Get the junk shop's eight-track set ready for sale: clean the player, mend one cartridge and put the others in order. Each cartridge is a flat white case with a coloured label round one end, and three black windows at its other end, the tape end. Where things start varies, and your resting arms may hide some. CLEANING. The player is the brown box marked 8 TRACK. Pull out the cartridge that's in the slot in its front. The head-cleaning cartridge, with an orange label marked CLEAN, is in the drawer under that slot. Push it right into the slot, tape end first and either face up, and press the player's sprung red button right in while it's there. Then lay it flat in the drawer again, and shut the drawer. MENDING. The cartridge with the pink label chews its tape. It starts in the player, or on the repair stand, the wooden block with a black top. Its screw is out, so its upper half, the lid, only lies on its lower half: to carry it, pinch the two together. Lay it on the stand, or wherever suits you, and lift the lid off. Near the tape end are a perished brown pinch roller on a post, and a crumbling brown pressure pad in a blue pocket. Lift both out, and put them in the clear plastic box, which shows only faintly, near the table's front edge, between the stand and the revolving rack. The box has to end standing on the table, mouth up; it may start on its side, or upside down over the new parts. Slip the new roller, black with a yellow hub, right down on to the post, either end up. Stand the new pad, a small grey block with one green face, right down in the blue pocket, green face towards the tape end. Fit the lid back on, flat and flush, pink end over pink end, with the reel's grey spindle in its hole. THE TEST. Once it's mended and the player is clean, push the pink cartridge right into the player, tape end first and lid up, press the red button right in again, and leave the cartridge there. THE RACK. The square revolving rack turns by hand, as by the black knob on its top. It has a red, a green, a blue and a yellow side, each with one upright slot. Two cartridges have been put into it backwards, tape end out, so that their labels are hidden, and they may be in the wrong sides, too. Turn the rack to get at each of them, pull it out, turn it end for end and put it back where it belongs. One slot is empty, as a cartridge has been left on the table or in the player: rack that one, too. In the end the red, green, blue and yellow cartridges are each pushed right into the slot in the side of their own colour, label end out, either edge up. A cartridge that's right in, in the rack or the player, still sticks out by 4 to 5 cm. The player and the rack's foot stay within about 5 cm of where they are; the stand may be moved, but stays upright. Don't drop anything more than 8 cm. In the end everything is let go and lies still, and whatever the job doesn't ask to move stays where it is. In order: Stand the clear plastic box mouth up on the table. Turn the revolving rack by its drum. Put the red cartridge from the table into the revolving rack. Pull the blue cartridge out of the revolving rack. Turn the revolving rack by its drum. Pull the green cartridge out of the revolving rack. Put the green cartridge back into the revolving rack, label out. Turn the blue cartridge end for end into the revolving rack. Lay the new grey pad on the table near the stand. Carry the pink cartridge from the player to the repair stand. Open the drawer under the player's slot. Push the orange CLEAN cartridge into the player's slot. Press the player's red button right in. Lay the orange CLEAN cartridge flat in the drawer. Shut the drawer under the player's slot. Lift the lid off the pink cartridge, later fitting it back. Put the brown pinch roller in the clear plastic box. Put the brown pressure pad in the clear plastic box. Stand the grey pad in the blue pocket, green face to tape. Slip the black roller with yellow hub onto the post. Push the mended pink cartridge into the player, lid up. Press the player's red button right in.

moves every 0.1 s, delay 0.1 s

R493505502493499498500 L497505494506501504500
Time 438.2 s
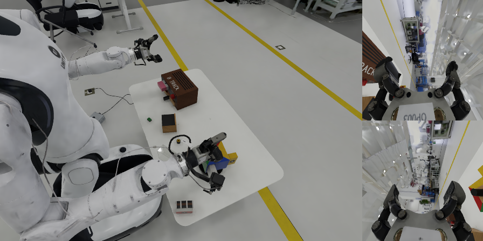C552 R539628326590490542508599507121e410637266 L474627480594493533494400498120e339633432

R487511503485498496500 L493511489513502507500
R479518505477497494500 L488519481520503511500
R473522506472496492500 L486524476525504514500
R470525507470495492500 L485526474526505515500
R470526506470495492500 L484526474526505515500
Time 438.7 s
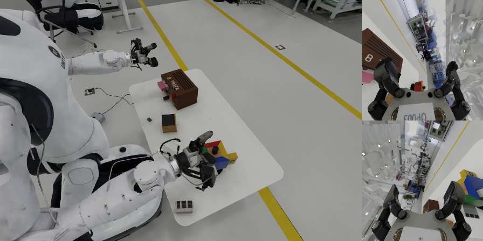C552 R530635328588497548519594472121e407633258 L469634473596500528510407466120e332629435

R470525506469495492500 L484526473526505515500
R470526506469495493500 L484526473526505516500
R470524507470495492500 L484526473526505516500
R469524507470495492500 L484525473527505515500
R469524507470495492500 L484525472527505515500
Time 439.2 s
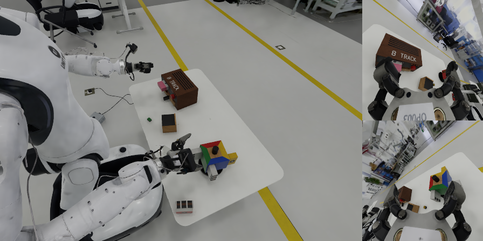C552 R516648331585512552535561429121e405625246 L461647460596514524528441425120e323621441

R469524508470495492500 L485525472526505515500
R470523508470495492500 L485524472525505514500
R471523508471494493500 L485525473524505514500
R477517507478495495500 L488520478518504512500
R483511506484497496500 L492513483513504508500
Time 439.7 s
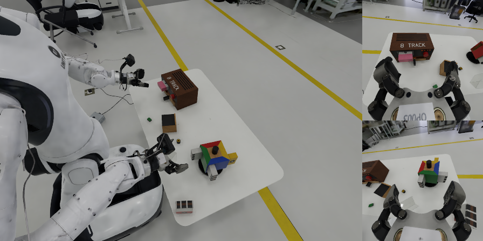C552 R502660333584527547546511412121e408618240 L453660448592527528531490406120e322616447

R492505504492498497500 L497505491507502504500
R497501503 L500502496
hold
hold
hold
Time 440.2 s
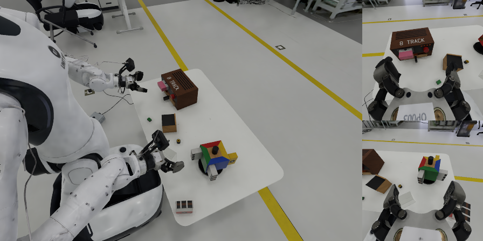C552 R498662335584530546548500412121e411617239 L452662445591530528530500404120e323615448

hold
Re513493496
Re526487493
Re532483493
Re534481495
R501500498e537479496
R502501495e539476497
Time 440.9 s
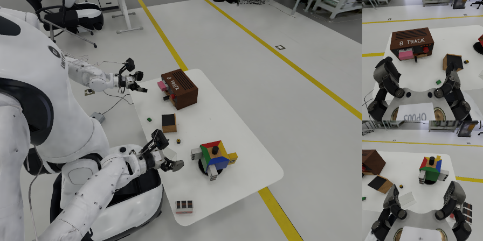C552 R498662336583529547549501413121e421612238 L452662445591530528530500404120e323615448

R502501493e541474499
R503501491e541473502
R503502490498502500500e542471505
R503502490498502500500e546469508
R504503487497503500500e550464511
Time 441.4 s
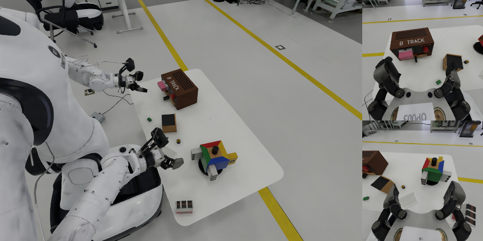C552 R497661339582528549551503414121e434606238 L452662445591530528530500404120e323615448

R505504483496504500500e555460515
R507504479496504499500e559455519
R508505475495505499500e563450524
R510505471494506499500e567445529
R512506467493506498500e571440535
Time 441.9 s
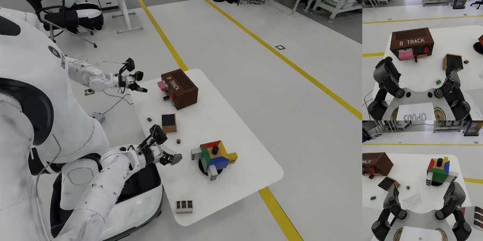C552 R495660343580528553553507416121e442603241 L452662445591530528530500404120e323615448

R514506464492507498500e574436542
R515506461491507497500e576432548
R517506458490508497500e570434545
R520506454489508496500e564437541
R522506451488509495500e557439537
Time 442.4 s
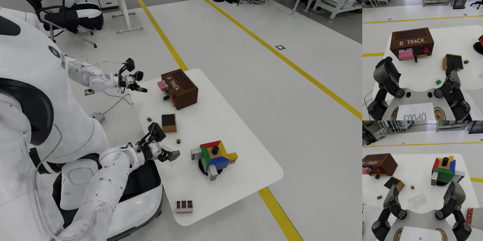C552 R493661347578527556555512417121e450600246 L452662445591530528530500404120e323615448

R525505447487510495500e551442532
R527505444486510494500e544445527
R529504442485510493500e537448522
R530503441485511493500e531452517
R530503442486511493500e524457513
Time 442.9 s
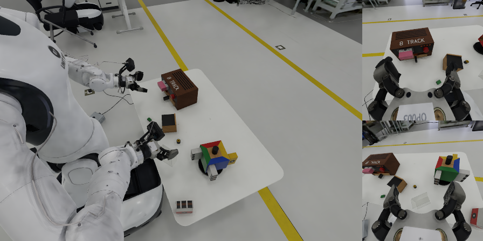C552 R491661349577528557556513418121e458595252 L452662445591530528530500404120e323615448

R529502444487510493500e518463508
R527502448488510494500
R525502452489510494500
R520503456490510496500e505481499
R517505458491509497500e505482499
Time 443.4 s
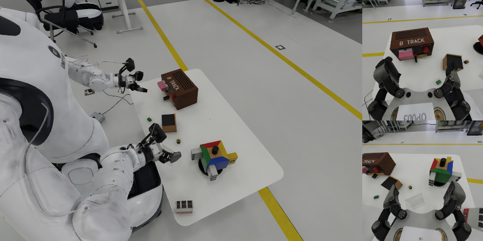C552 R494661345579528554554508416121e462589255 L452662445591530528530500404120e323615448

R517503462492507496500
R517504460492508497500
R517505459491509497500
R511505470494507498500
R504507480496504500500
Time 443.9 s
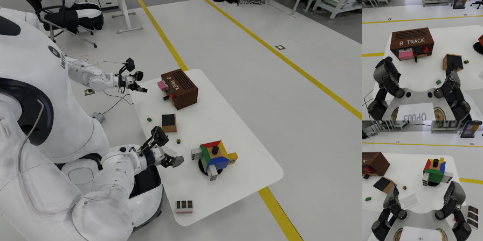C552 R498660339583528549551503414121e464586255 L452662445591530528530500404120e323615448

R501506487497502501500
R501503492
R500502495
R500502498
R500501499
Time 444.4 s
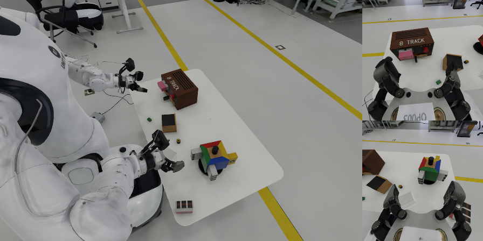C552 R499662335584529546548500413121e464585255 L452662445591530528530500404120e323615448

hold
hold
R494510501500497500500
R489519503500494499500
R483528504500493499500
R480532504500492500500
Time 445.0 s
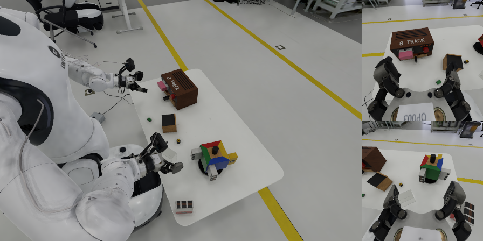C552 R496666335582528550552500415121e464588256 L452662445591530528530500404120e323615448

R480530503500492500500
R480529503500492500500
R478531503500492500500
R479531503500493500500e493524506
R479531504501492500500e490526505
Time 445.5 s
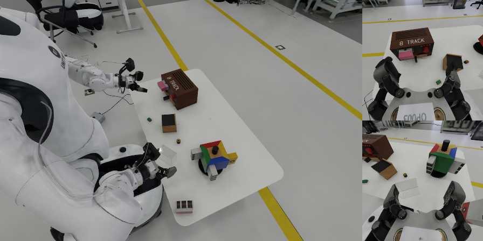C552 R487680337574526561564500423121e464597262 L452662445591530528530500404120e323615448

R479533503501492500500
R480532503500492499500
R483528507501491499500
R486524509501492499500
R490520508500493499500e491516505
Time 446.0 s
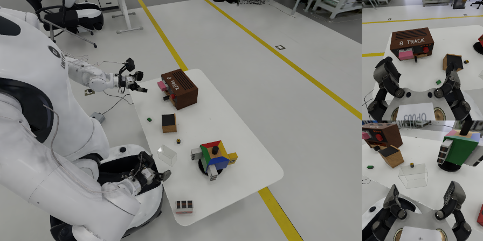C552 R479695339566524572574500432121e460608267 L452662445591530528530500404120e323615448

R491516508501494500500e491513501
R494513504501496500500
R497510505500496500500
R500506507500496500500
R501505508500496499500
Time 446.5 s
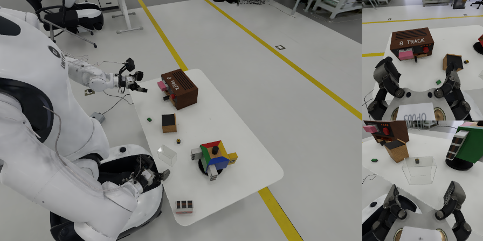C552 R476701342559522577579500439121e458613270 L452662445591530528530500404120e323615448

R501505508501497499500e496505500
R501505507501497500500e495505499
R501505504500497500500
R501503502
R499502502
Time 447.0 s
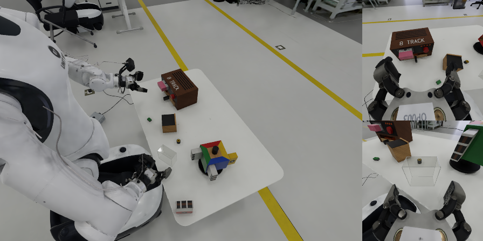C552 R477703345555521581583500444121e457615271 L452662445591530528530500404120e323615448

R499501502
hold
hold
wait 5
R504502506
R508503511
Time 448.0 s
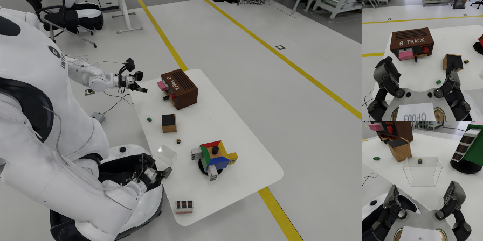C552 R477704346554521581583500444121e457616272 L452662445591530528530500404120e323615448

R509502513501501500500
R507501509
R505502507
R505502506
R505501507
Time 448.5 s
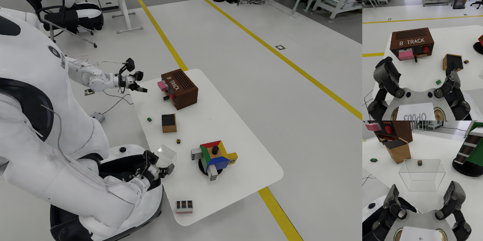C552 R480705350555521581583500444121e457617275 L452662445591530528530500404120e323615448

R505501507
R505501506500501500500
R506501506
R504500504
R502499502500501500495
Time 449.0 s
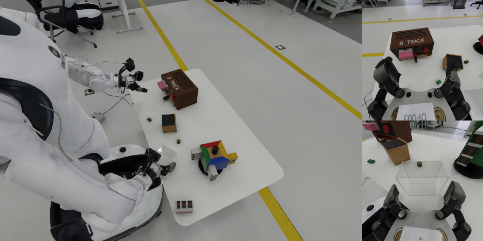C552 R482706353555521581583500443121e457618277 L452662445591530528530500404120e323615448

R501500501500501500495
R501499501500500500490
R501499500500500500490
R501499499500500500490
R501500499500500500490
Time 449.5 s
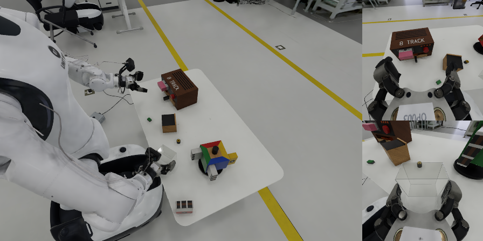C552 R483706354555521580582500443107e457618277 L452662445591530528530500404120e323615448

R501500499500500500490
R501500499500500500490
R501500499500500500490
R500500500500500500495
R500500500500500500495
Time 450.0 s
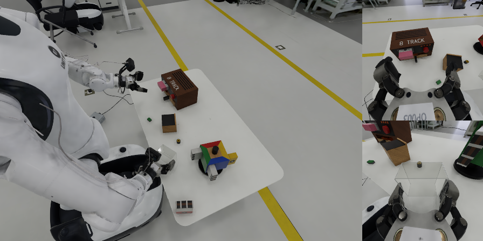C552 R483706354555521581582501443099e457617277 L452662445591530528530500404120e323615448

R500500500500500500495
R500500500500500500505
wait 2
R500488500
R500476500499500500500
R503479497487500499500
R505487494476499498500
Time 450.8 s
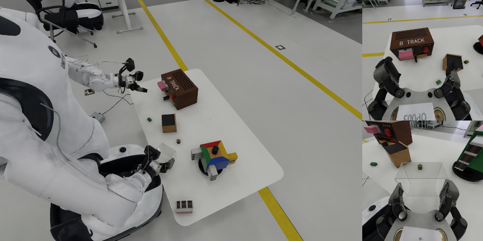C552 R482701353555525579582497443099e460612275 L452662445591530528530500404120e323615448

R507487494473497498500
R507487495471495499500
R507488496470493500500
R507488498471491500500
R507491499471489501500
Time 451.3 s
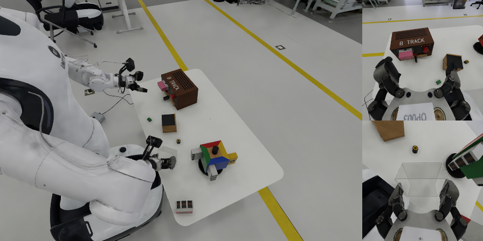C552 R484699347550564558586470459099e472589279 L452662445591530528530500404120e323615448

R506493499471488502500
R506496499472486503500
R506499499472485504500
R508502498473485506500
R507504500474484507500
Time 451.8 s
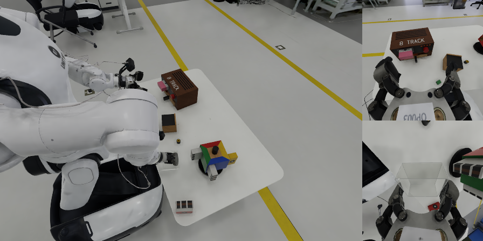C552 R485700343533591525594467497099e476569303 L452662445591530528530500404120e323615448

R507508499474484508500
R505512501475483510500
R505514502479485511500
R503516502482487510500
R501519502489492506500
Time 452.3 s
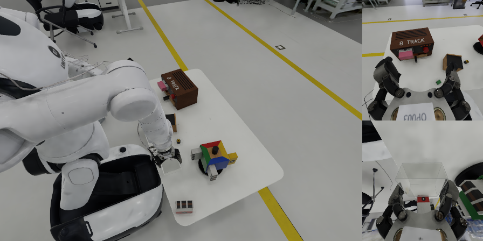C552 R487705341511599488594493533099e471569323 L452662445591530528530500404120e323615448

R499523503495496503500
R497515500498498502500
R497506500
hold
hold
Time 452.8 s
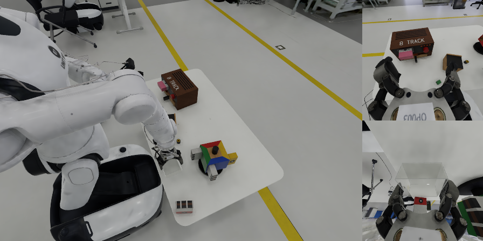C552 R487712341508598481592500539099e469577327 L452662445591530528530500404120e323615448

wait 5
R500500500500500500517
R500500500500500500517
R500500500500500500512
hold
hold
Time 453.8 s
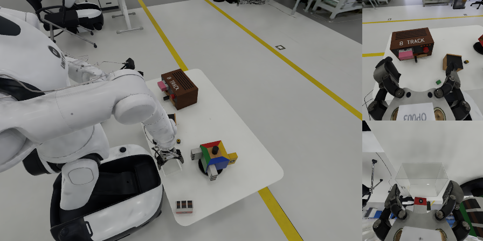C552 R487712341508598481592500539115e469575327 L452662445591530528530500404120e323615448

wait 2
R499487502
R499475504
R505464503502508496495
R510460500504516492495
R516460496506523491490
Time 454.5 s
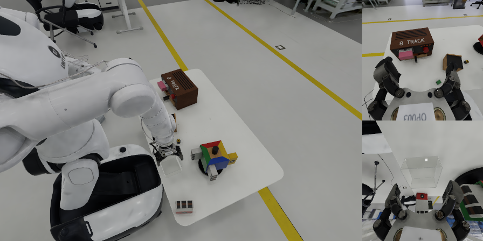C552 R487702342510598482595496532113e469567325 L452662445591530528530500404120e323615448

R520462494508527490490
R524463493509528490490
R525463494510528491490
R529464496511528491490
R531465498512528492490
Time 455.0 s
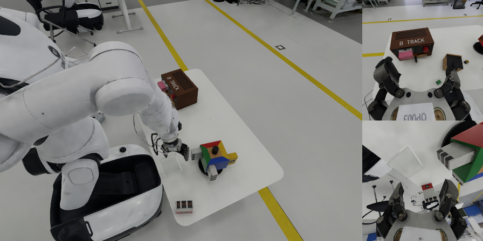C552 R498684340521597490596478482095e472553313 L452662445591530528530500404120e323615448

R533469499513528493490
R536472501514528493490
R538477502514528493490
R539482504514528493490
R538490505515527494490
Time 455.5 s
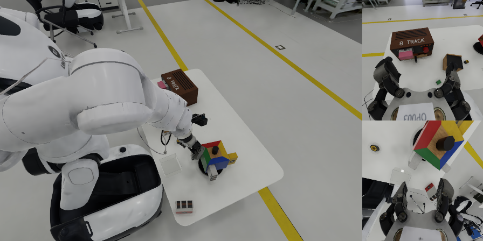C552 R516670340531595499571476434077e473549298 L452662445591530528530500404120e323615448

R537497506516527495490
R535506505516527497490
R532512506516525497490
R522515504512520498490
R514515503509515500493
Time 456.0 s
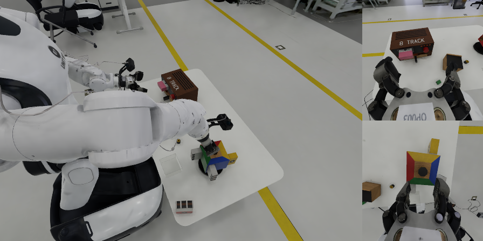C552 R534670344541591508532494405059e476559290 L452662445591530528530500404120e323615448

R506509501505507500500
R502504498
hold
hold
hold
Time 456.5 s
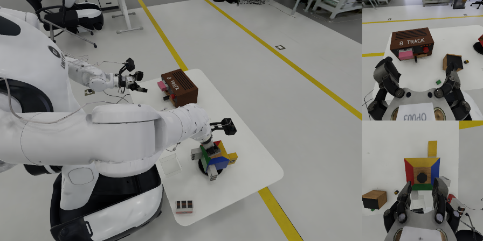C552 R537673345543590510523500403055e476564290 L452662445591530528530500404120e323615448

hold
R502505500
R504509501
R504511501
R502508502
R501506502
R501506502
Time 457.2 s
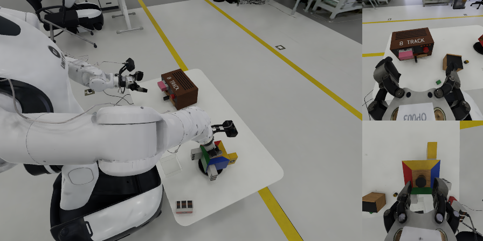C552 R539677345543590510522500402055e477567291 L452662445591530528530500404120e323615448

R502507502
R502508502
R501506502
R499504502500500501494
R499501502500500501494
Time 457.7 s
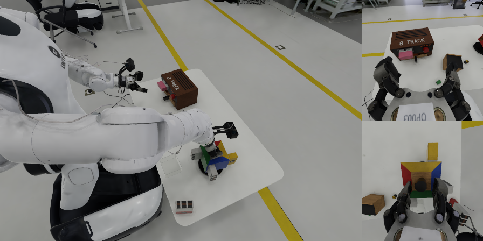C552 R540680345543590510522500402053e477569293 L452662445591530528530500404120e323615448

R499500502500500500489
R499500501500500500489
R499500501500500500489
R499500501500500500489
R499500501500500500489
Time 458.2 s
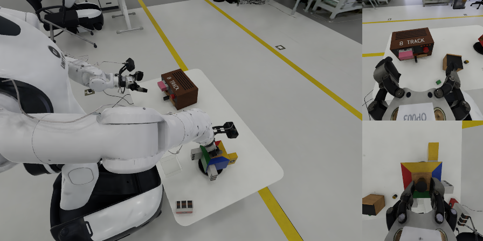C552 R540680345543590510522500402036e477570293 L452662445591530528530500404120e323615448

R499500500500500500489
R500500500500500500489
R500500499499500500489
R500500499499500500494
R500500499500500500494
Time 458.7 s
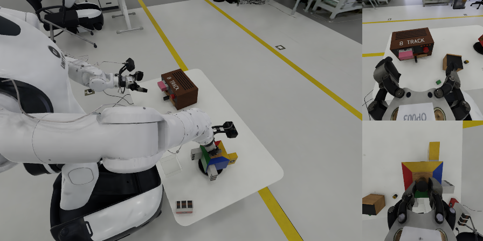C552 R540680346543590510522500403028e477570293 L452662445591530528530500404120e323615448

R500500499500500500494
R500500500500500500504
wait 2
R500500500500495500500
R500500500500489500500
R500500500500486500500
R500500500500485500500
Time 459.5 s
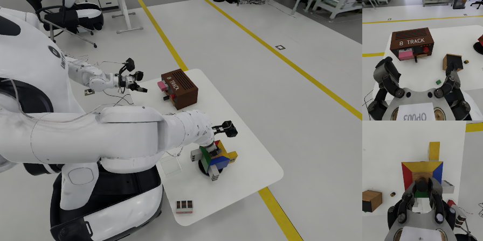C552 R540680346541590514532500405028e477569292 L452662445591530528530500404120e323615448

R500500500500485500500
R500500500500485500500
R500500500500485500500
R500500500500485500500
R500500500500485500500
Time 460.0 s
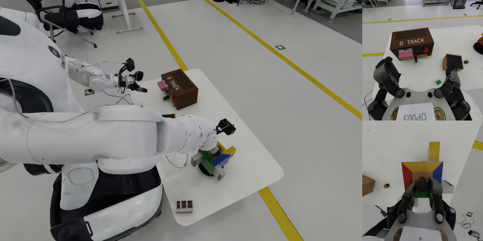C552 R540680346536590525558500418028e477567291 L452662445591530528530500404120e323615448

R500500500500485500500
R500500500500485500500
R500500500500485500500
R501500500500485500500
R502500500500486499500
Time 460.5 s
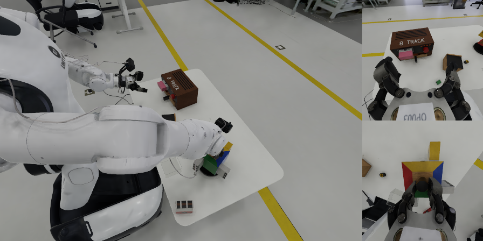C552 R539680346525590535580501440028e477568291 L452662445591530528530500404120e323615448

R502500500500487499500
R502500500500487499500
R502500500500493499526
R503500500500499499526
R501500501500500500517
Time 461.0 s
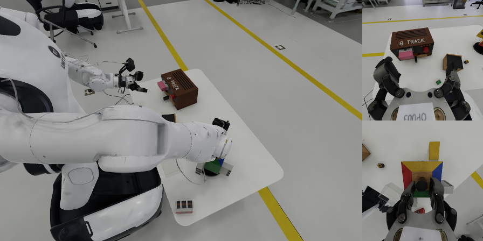C552 R539680346520590539589500454051e477569292 L452662445591530528530500404120e323615448

hold
R500500502
R500500502
hold
hold
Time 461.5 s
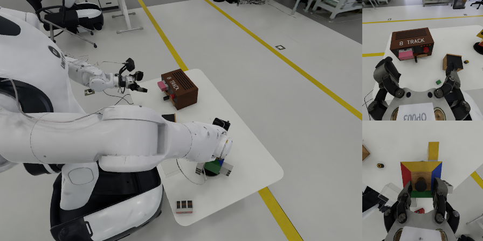C552 R539680346520590539589500454053e477568291 L452662445591530528530500404120e323615448

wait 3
R498489497
R496478493
R484481480501510493500
R471492470502520488500
R455502467505521489500
R455503468506521488500
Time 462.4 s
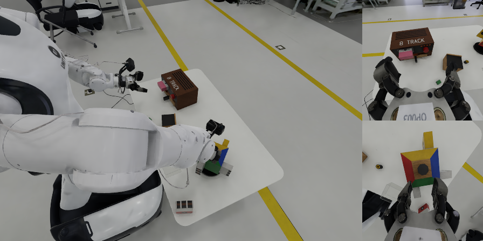C552 R532675338538586535578490439053e474560279 L452662445591530528530500404120e323615448

R453507467507521489500
R453510468508520489500
R452514466509520489500
R451516465509519489500
R451519462510520488500
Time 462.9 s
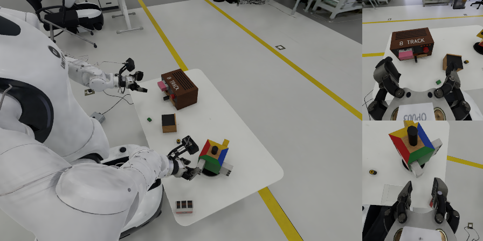C552 R512676322570566526547484413053e468570260 L452662445591530528530500404120e323615448

R452521460511520487500
R453525458512519487500e477557489
R455527458512519486500e477557499
R459530460507513490500
R461533462504507495500
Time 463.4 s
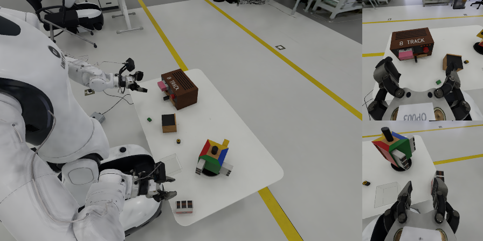C552 R493683304592538510512498401053e456597251 L452662445591530528530500404120e323615448

R479536461501503498500
R493540461
R510527480e490510499
R517517496e493508500
R511507498
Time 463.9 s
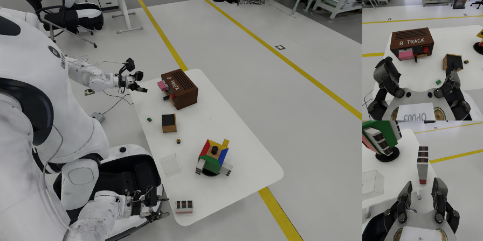C552 R490699290593535508508500400053e446608248 L452662445591530528530500404120e323615448

R502502499
hold
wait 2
R507503502500502500500
R514506503500504500500
R511504503
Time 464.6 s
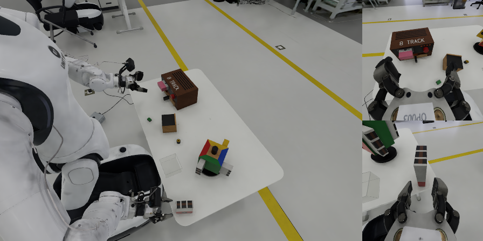C552 R493701290594535505506500400053e445610248 L452662445591530528530500404120e323615448

R510502502
R511504501e496503499
R512503501e495504499
R508504499500502500500
R506504499
